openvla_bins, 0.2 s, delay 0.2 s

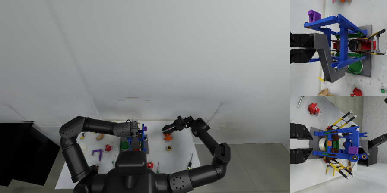R 167 309 1095, -82 47 32, -16 -74 66, 20. L -93 272 1003, -5 21 98, -100 5 -6, 3. Camera 1232, 2 -67 -74

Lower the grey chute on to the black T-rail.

128 128 128 128 128 128 51 128 130 131 128 128 128 0
